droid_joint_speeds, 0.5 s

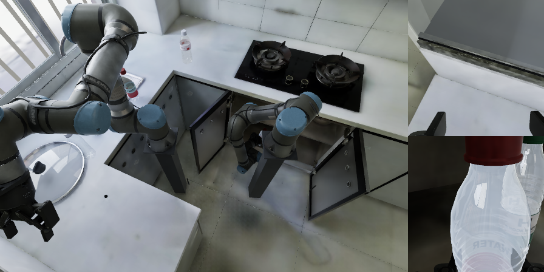R joints -40 -227 -65 13 25 100, 433 -371 108, 65 -65 -39, -71 -71 0, 56. L joints 90 -77 -100 -59 91 0, -530 435 1175, -57 0 -82, 0 100 0, 87. Camera -563 1 1723, 52 7 -85, 7 -100 -4

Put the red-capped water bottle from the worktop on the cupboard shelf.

[0.00, 0.00, 0.01, 0.01, 0.00, -0.01, 0.82, 0.00, 0.00, 0.00, 0.00, 0.00, 0.00, 0.00]
